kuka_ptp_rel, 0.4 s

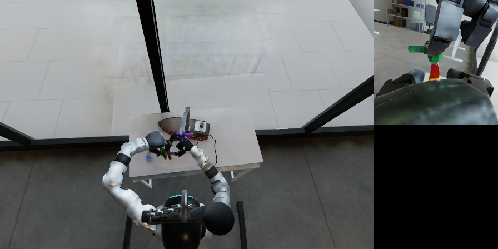R joints -41 -19 30 8 17 21 10, 319 63 175, -34 94 -11, 93 35 15, 33, tips -29 64 133, -27 102 131, -57 44 58. L joints -88 67 -94 20 -11 -43 -3, 299 96 203, -33 -23 -92, 32 -94 12, 24, tips 23 62 121, 23 89 125, 50 34 46. Camera 26 -8 1100, 42 -2 -91, -2 -100 1

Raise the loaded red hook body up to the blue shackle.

R: PTP_REL {A1 -0.06, A2 2.28, A3 1.65, A4 -0.65, A5 -0.91, A6 1.43, A7 -2.43}
R: GRIP(29.9)
L: GRIP(0.0)
